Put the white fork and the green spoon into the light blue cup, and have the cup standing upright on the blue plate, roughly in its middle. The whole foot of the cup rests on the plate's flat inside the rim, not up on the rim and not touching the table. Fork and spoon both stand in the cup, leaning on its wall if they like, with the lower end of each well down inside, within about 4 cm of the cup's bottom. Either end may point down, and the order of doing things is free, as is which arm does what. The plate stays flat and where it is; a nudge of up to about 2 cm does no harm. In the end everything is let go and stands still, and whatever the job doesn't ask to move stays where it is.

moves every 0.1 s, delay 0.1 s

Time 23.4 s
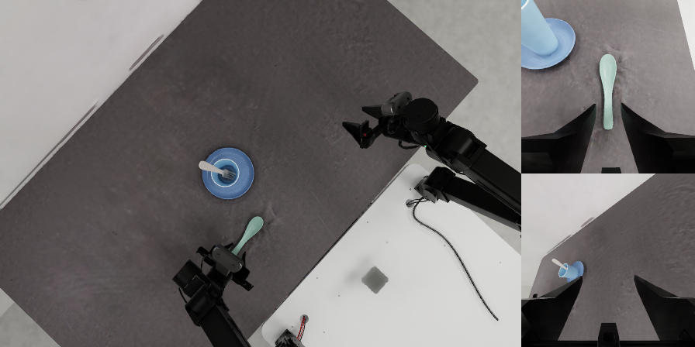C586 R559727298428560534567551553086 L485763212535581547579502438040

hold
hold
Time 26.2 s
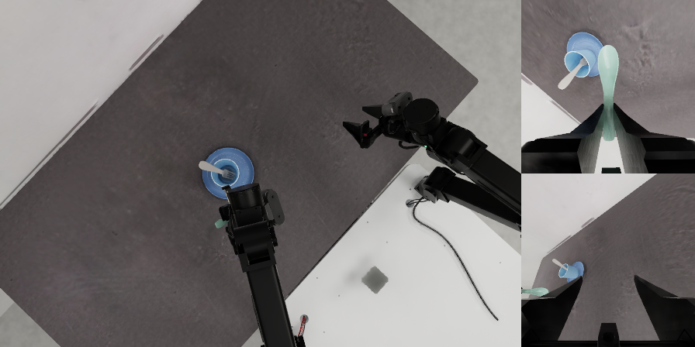C586 R559727298428560535567551554086 L482720238463592509527520406015

L486479540493507539490
L486485543495505537490
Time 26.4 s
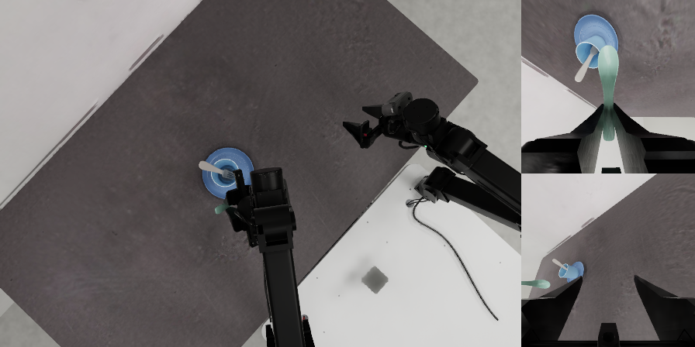C586 R559727298428560535567551554086 L481715246442581508516521404015

L488500535497502527490
L490511527499500518490
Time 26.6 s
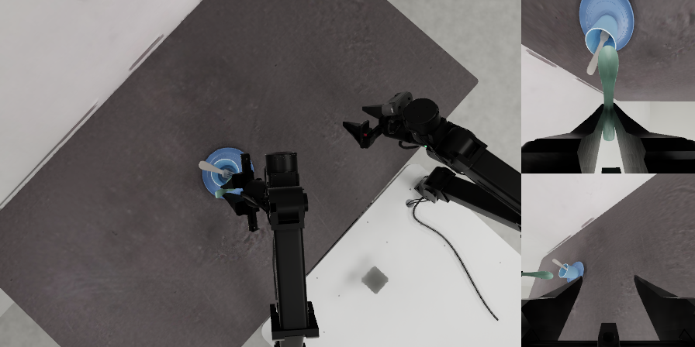C586 R559727298428560535567551554086 L479714254426567508508520402015

L493513515500500510490
L495511507500500506490
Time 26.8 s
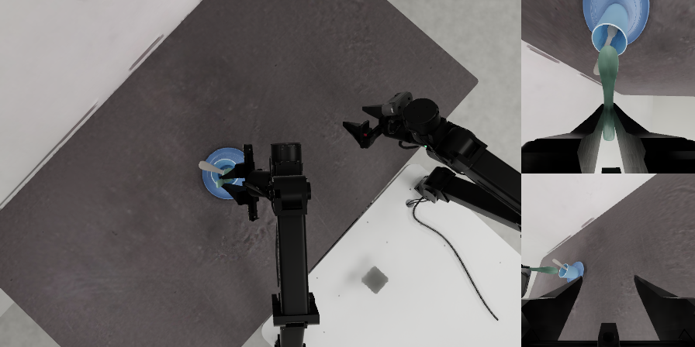C586 R559727298428560535567551554086 L478717259421561508506520402015

L497504502501500503490
L498497501501499503490
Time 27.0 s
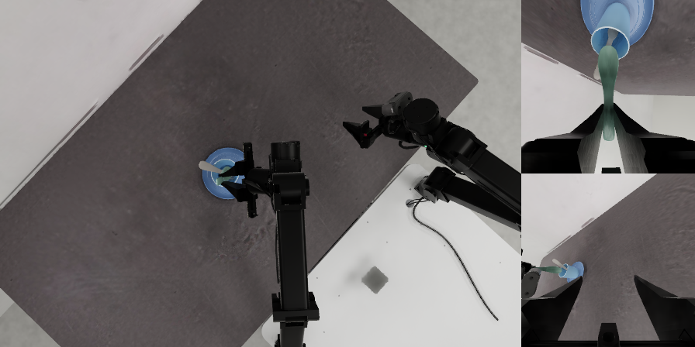C586 R559727298428560535567551554086 L478720260420559507505520402015

L498494500
L498496499
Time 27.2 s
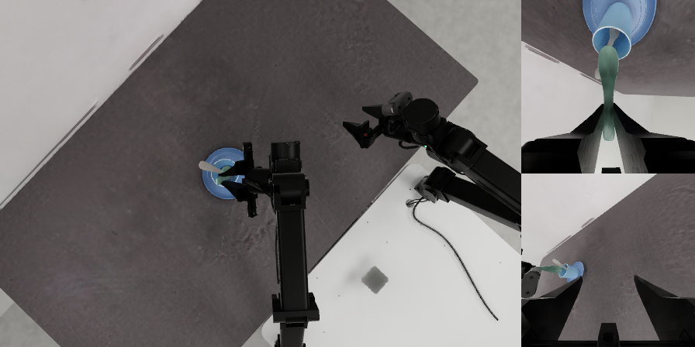C586 R559727298428560535567551554086 L477720260419559508505521402015

L498499499
L498499500
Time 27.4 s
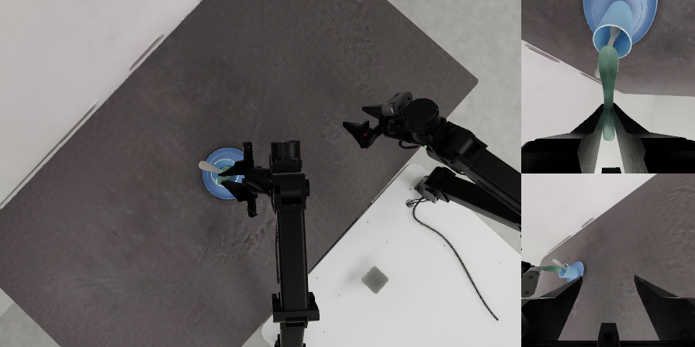C586 R559727298428560535567551554086 L477719260419558508505521402015

hold
hold
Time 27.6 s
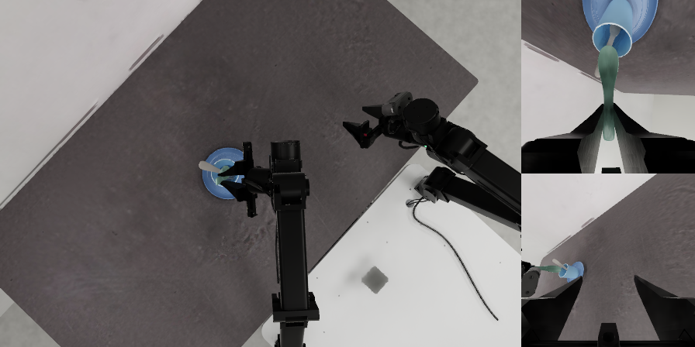C586 R559727298428560535567551554086 L477719260419557507505520402015

hold
hold
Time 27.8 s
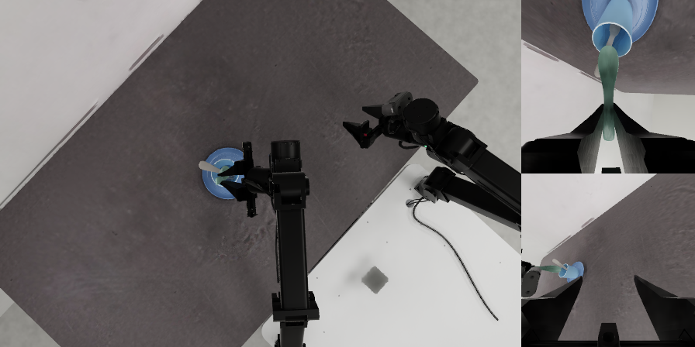C586 R559727298428560535567551554086 L477719260418557507505520402015

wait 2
L500508500
L500515500
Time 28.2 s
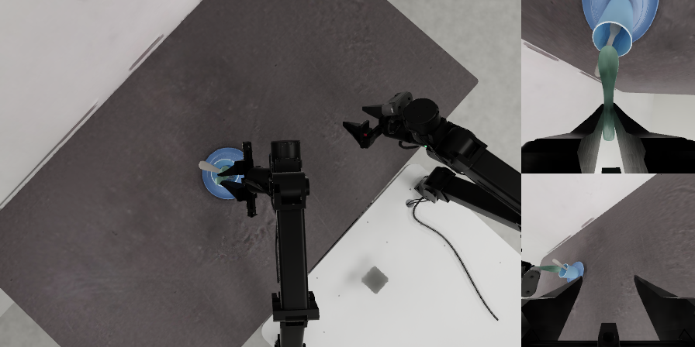C586 R559727298428560535567551554086 L477720260418557507505520402015

L500525501
L499529501
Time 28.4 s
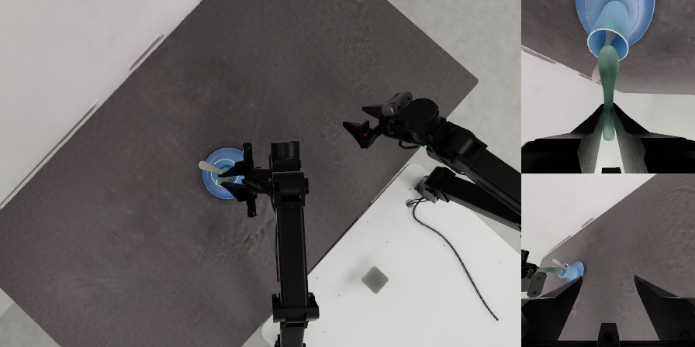C586 R559727298428560535567551554086 L477724259418557506506518402015

L499531502
L499529503503500500490
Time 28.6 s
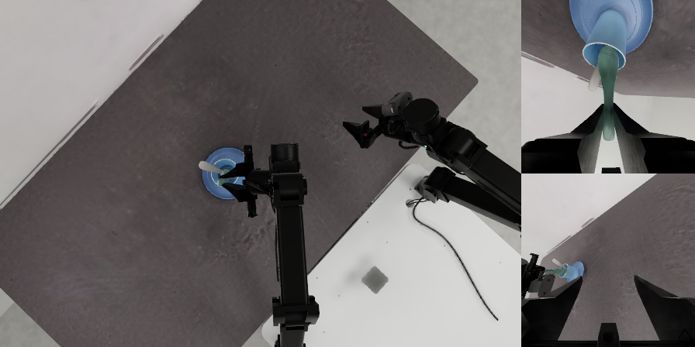C586 R559727298428560535567551554086 L477731259418557506506518402015

L500519503503500500490
L500511502
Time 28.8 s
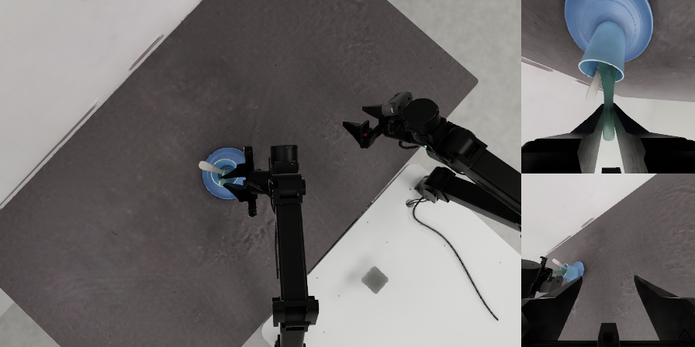C586 R559727298428560535567551554086 L477736259418557506506518402015

L499505502502500500520
L499502501502500500520
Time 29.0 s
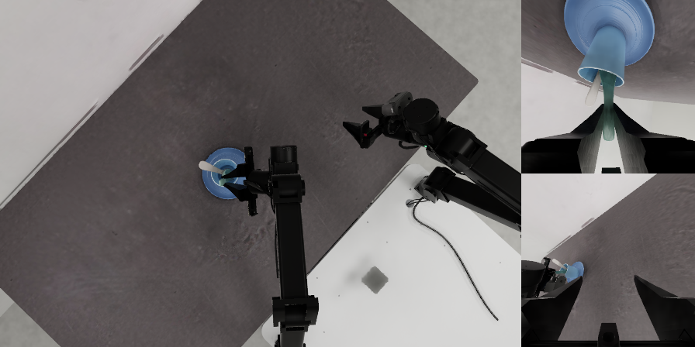C586 R559727298428560535567551554086 L477738260418557507506519402017

L499500501501500500515
hold
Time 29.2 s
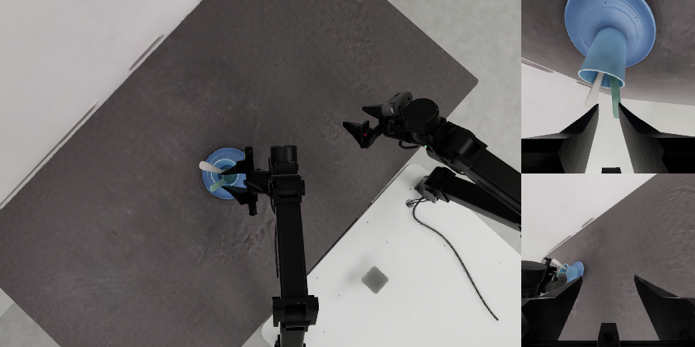C586 R559727298428560535567551554086 L477739260418557507506520402033

hold
hold
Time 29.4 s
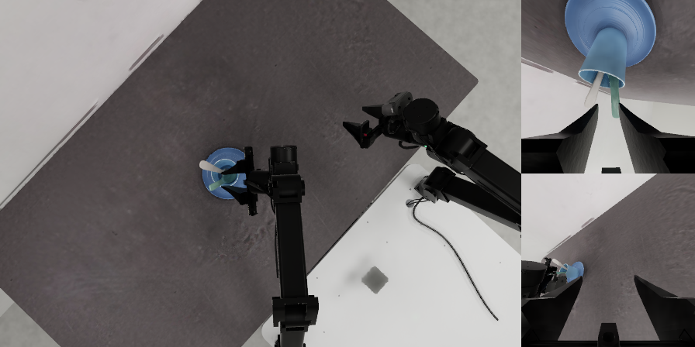C586 R559727298428560535567551554086 L477739260418557507506520402034

hold
L507491498501502500500
L514483497501504500500
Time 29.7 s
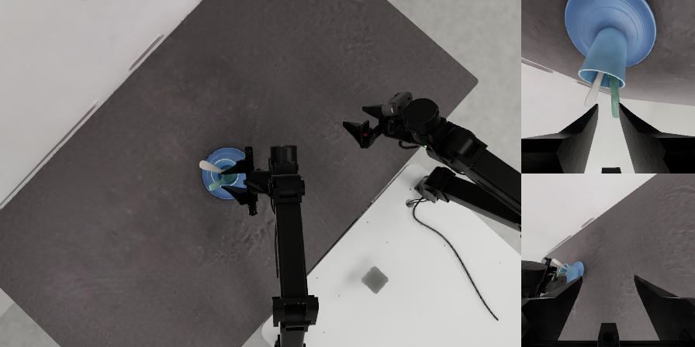C586 R559727298428560535567551554086 L477739260418557507505520402034

L529466488500508500522
L540456479499510500522
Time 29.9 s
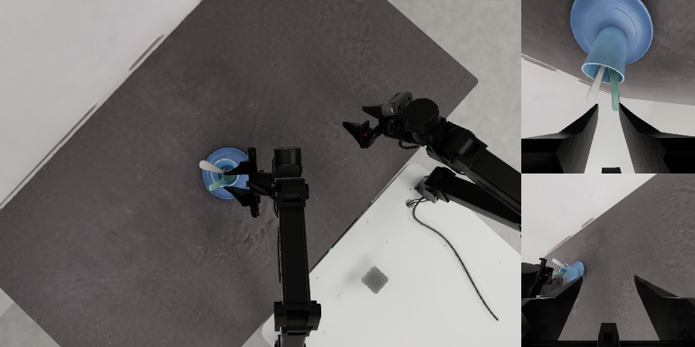C586 R559727298428560535567551554086 L480734259418557511503522402039

L541454475498511500516
L537458474498511500506
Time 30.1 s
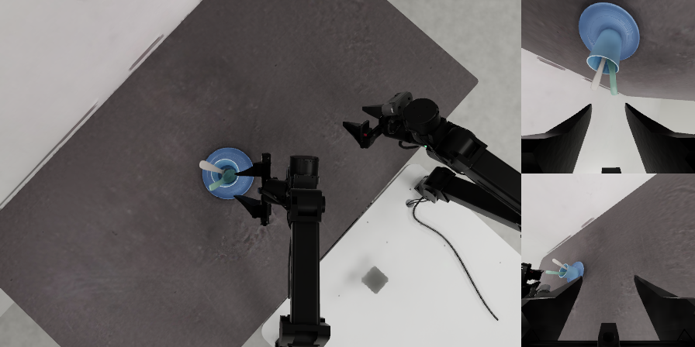C586 R559727298428560535567551554086 L489724255419556517495522403056

L526472480498508500500
L517481486499505500500
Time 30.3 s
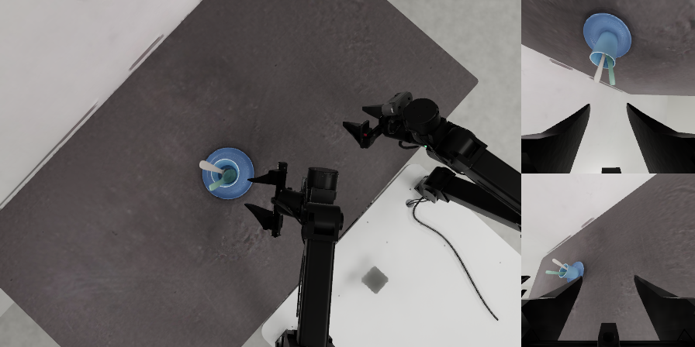C586 R559727298428560535567551554086 L494718252420556521490522403059

L508493494
L503497497
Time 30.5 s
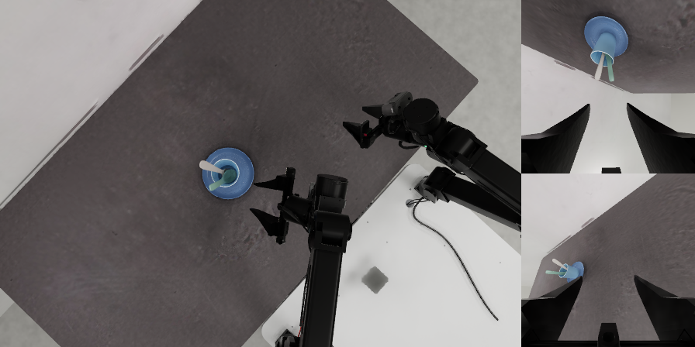C586 R559727298428560535567551554086 L498714249421557524486521403060

hold
hold
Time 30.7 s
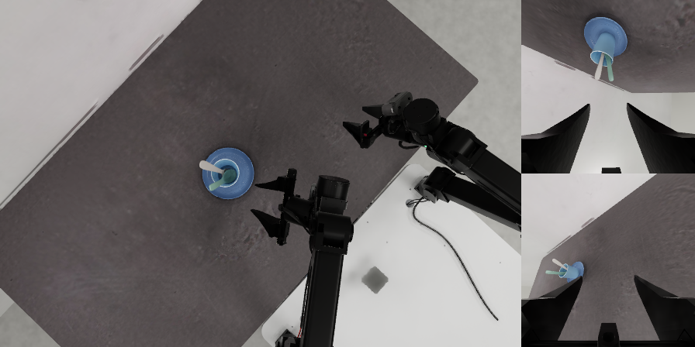C586 R559727298428560535567551554086 L498713248421557524485521403060

hold
hold
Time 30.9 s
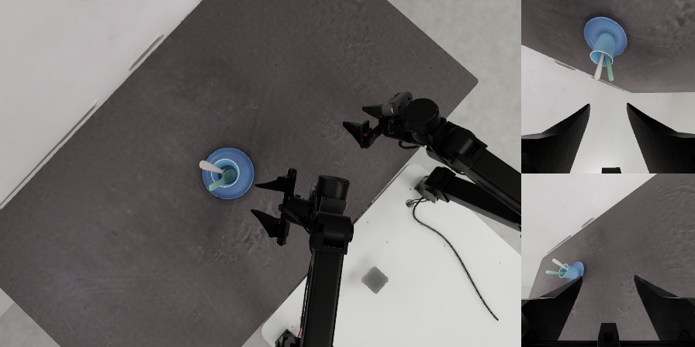C586 R559727298428560535567551554086 L498713248421557524485521403060

hold
hold
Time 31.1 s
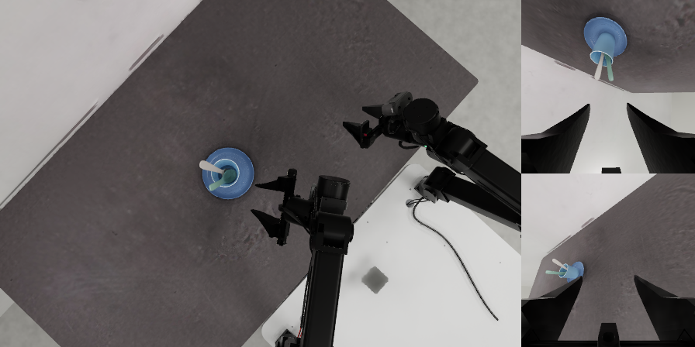C586 R559727298428560535567551554086 L498713248421557524485521403060

hold
hold
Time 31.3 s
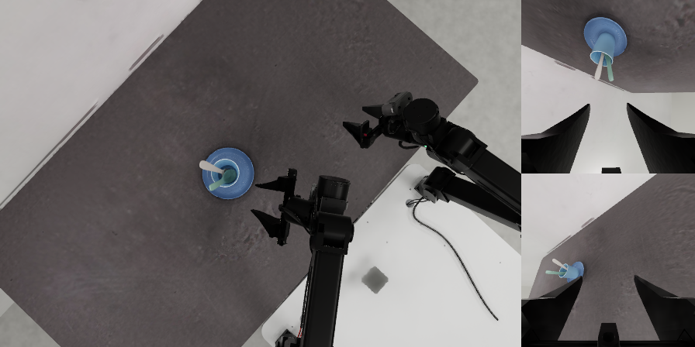C586 R559727298428560535567551554086 L498713248421557524485521403060

hold
hold
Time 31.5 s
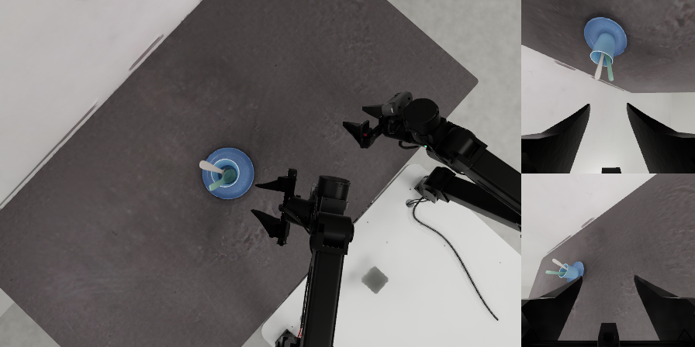C586 R559727298428560535567551554086 L498713248421557524485521403060

hold
hold
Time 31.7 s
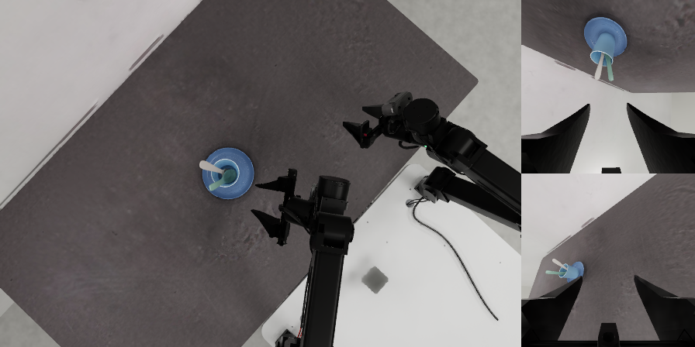C586 R559727298428560535567551554086 L498713248421557524485521403060

hold
hold
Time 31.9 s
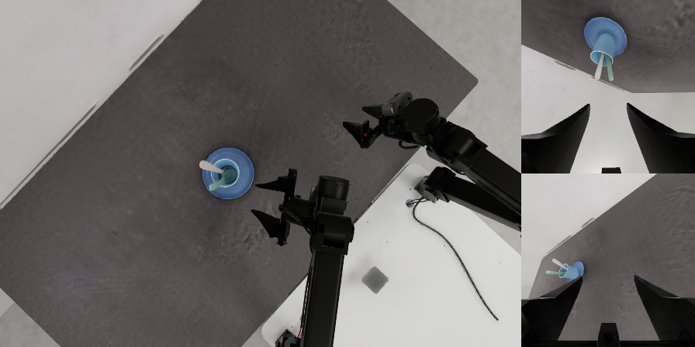C586 R559727298428560535567551554087 L498713248421557524485521403060

done
